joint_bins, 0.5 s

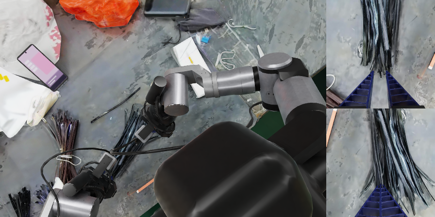R joints -38 -33 59 -89 -60 59 -141, 269 -17 15, -10 47 -88, 98 20 0, 0. L joints -13 56 -45 -113 45 56 111, 238 180 25, 12 -32 -94, -94 -35 1, 27. Camera 145 20 1173, 14 -10 -99, -60 -80 0

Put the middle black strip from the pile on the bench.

128 128 128 128 128 128 128 0 129 127 127 130 126 124 130 0
